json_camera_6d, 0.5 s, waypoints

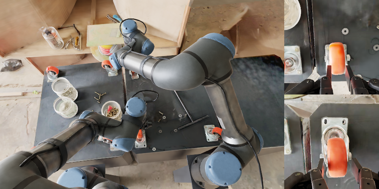R -55 -200 1174, 2 43 90, 99 -11 3, 47. L -17 177 951, 2 43 90, 100 -8 2, 24. Camera 1074, -2 -43 -90
{"right": {"position": [-0.055, -0.200, 1.174], "rotation": [-0.114, -0.893, 0.435, 0.993, -0.113, 0.029], "gripper": 0.047}, "left": {"position": [-0.017, 0.177, 0.951], "rotation": [-0.082, -0.900, 0.428, 0.996, -0.081, 0.021], "gripper": 0.024}}

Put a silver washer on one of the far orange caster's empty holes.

{"right": {"position": [-0.056, -0.211, 1.152], "rotation": [-0.115, -0.895, 0.431, 0.993, -0.114, 0.030], "gripper": 0.047}, "left": {"position": [-0.017, 0.177, 0.952], "rotation": [-0.082, -0.900, 0.428, 0.996, -0.081, 0.021], "gripper": 0.024}}
